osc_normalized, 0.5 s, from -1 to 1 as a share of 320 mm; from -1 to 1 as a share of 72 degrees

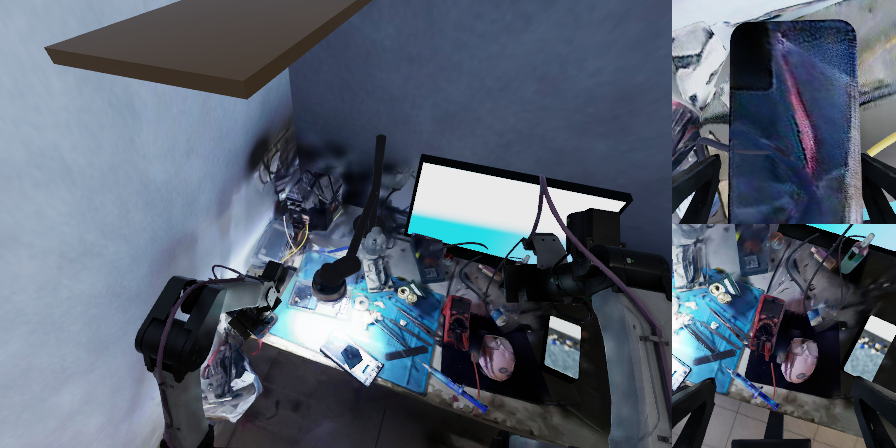R 272 -352 317, 47 0 -88, -1 -100 -1, 90. L 357 276 17, 25 38 -89, 83 -56 0, 89. Camera -95 20 879, 69 2 -72, 2 -100 -1

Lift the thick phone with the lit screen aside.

[0.013, -0.185, -0.198, 0.004, 0.045, -0.112, -1.00, -0.013, -0.006, 0.251, -0.001, 0.006, -0.243, -1.00]
